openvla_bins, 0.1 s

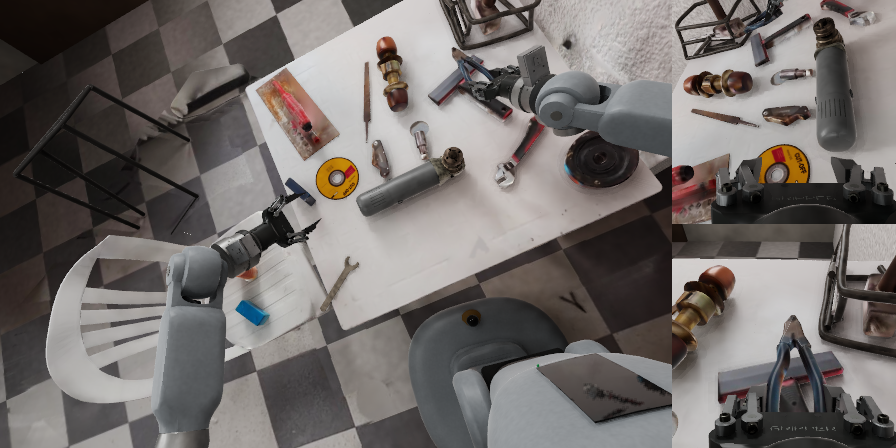R 349 -358 902, -19 -49 85, 88 -48 -8, 51. L -57 -39 843, 65 -45 62, 51 86 9, 67. Camera 947, -23 -21 -95

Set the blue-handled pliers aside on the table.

146 137 120 136 131 139 23 128 128 128 128 128 128 165
